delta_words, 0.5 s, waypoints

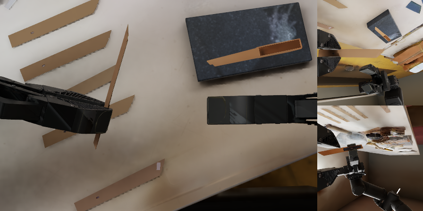R 20 532 8, -100 0 -2, 0 -100 -1, 39. L -103 567 4, 89 42 -20, 35 -88 -32, 15. Camera 708, -7 100 3, 100 7 0

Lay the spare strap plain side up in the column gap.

R right 11 up 1 near 15 tipaway 0 open 1 L left 20 down 28 near 19 tipaway 11 cw 11 tipleft 16 close 4
